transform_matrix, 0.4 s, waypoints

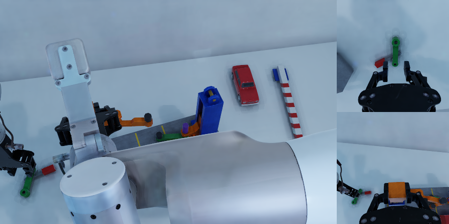R 515 173 252, 81 16 -56, 20 -98 0, 28. L 527 340 62, 0 -4 -100, 21 98 -4, 28. Camera 193 86 731, 54 -7 -84, -13 -99 0
right matrix: 0.546 0.196 0.814 0.515 0.111 -0.981 0.162 0.173 0.830 0.002 -0.557 0.252; gripper: 0.028
left matrix: -0.977 0.212 0.000 0.527 0.212 0.977 -0.040 0.340 -0.009 -0.039 -0.999 0.062; gripper: 0.028

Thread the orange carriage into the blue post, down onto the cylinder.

right matrix: 0.546 0.198 0.814 0.514 0.113 -0.980 0.163 0.174 0.830 0.003 -0.558 0.246; gripper: 0.000
left matrix: -0.977 0.212 0.001 0.527 0.212 0.976 -0.040 0.340 -0.009 -0.039 -0.999 0.061; gripper: 0.027
